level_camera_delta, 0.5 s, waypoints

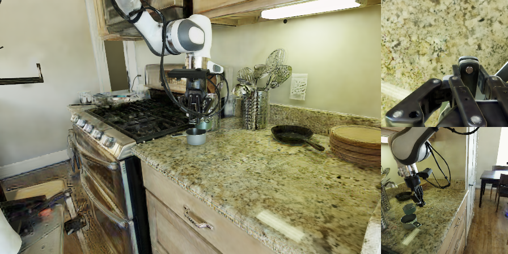R 6 225 743, -9 98 -16, -90 -1 44, 26. Camera 341, -1 32 95, 100 4 0

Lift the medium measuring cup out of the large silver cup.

R542528439514500492474
